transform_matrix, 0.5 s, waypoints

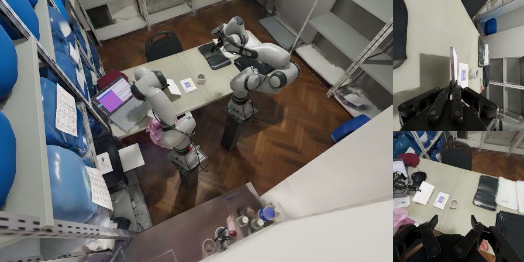R 344 -373 389, 47 1 -88, 2 -100 -1, 89. L 558 -10 83, -6 -82 -56, -16 -55 82, 9. Camera -511 654 1440, 35 -34 -87, -69 -72 0
right matrix: 0.883 0.018 0.468 0.344 0.013 -1.000 0.013 -0.373 0.469 -0.005 -0.883 0.389; gripper: 0.089
left matrix: 0.986 -0.156 -0.060 0.558 -0.137 -0.550 -0.824 -0.010 0.096 0.820 -0.564 0.083; gripper: 0.009

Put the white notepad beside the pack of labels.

left matrix: 0.986 -0.154 -0.061 0.557 -0.138 -0.553 -0.822 -0.010 0.093 0.819 -0.566 0.063; gripper: 0.000
